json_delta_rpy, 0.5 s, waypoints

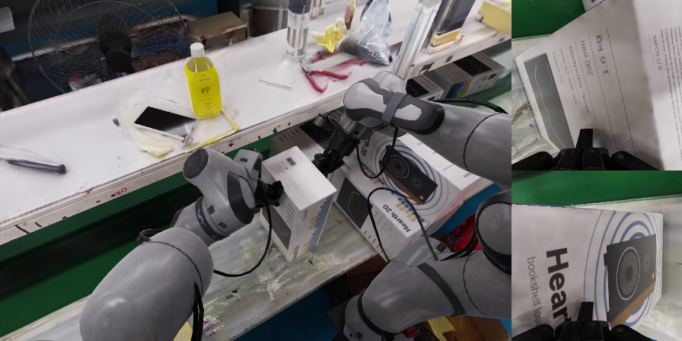R 370 -323 291, -4 57 -82, -4 -82 -57, 0. L 359 -171 288, -2 -57 -82, -21 -80 57, 1. Camera -44 119 1067, 54 -30 -79, -49 -87 0

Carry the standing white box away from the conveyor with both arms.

{"right": {"position": {"x": -8.7, "y": 28.7, "z": 15.1}, "rotation": {"roll": 2.6, "pitch": 1.2, "yaw": 0.8}}, "left": {"position": {"x": 3.2, "y": -26.9, "z": 22.1}, "rotation": {"roll": -1.7, "pitch": -0.2, "yaw": 0.7}}}
